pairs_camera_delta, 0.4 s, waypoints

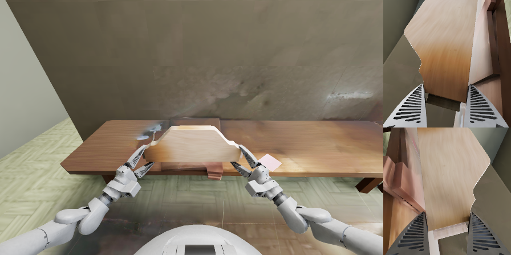R 227 138 777, -49 -59 64, 24 -80 -55, 98. L -217 138 774, 48 -59 65, 23 80 55, 98. Base. Camera 675, 0 -81 -59

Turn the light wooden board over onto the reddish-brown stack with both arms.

R: position x=-3 y=+13 z=+8 rotation rx=-0.3 ry=+0.0 rz=-0.1 grip=-10 | L: position x=-1 y=+16 z=+6 rotation rx=+0.0 ry=-0.2 rz=-0.5 grip=-10 | base forward=+0 left=+0 turn_left=+0.0
